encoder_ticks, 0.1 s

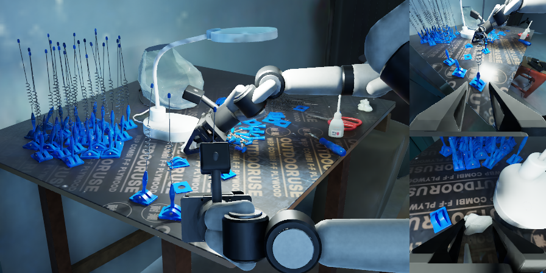R joints -14 2 -38 -81 16 39 5, 544 86 14, 61 42 -67, 56 -83 0, 53. L joints 56 18 53 -132 23 2 -79, 256 315 70, 69 -63 -35, -67 -74 1, 41. Camera -210 805 486, 64 -65 -40, -71 -70 -1
1889,2074,1620,1127,2234,2495,2110,53,2681,2255,2655,550,2306,2070,1152,41

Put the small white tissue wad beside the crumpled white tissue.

1888,2076,1621,1126,2233,2494,2107,44,2681,2255,2655,550,2306,2070,1152,42
